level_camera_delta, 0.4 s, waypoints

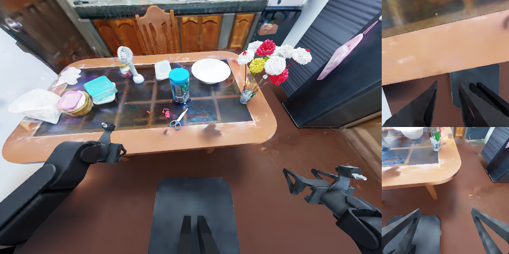R 391 407 51, 1 62 79, 100 -1 -1, 99. L -303 447 136, 3 95 30, 99 1 -11, 40. Base. Camera 509, 0 87 50, 100 0 0

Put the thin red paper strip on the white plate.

R500500500500500499500 L500500500500500501499 B519497500
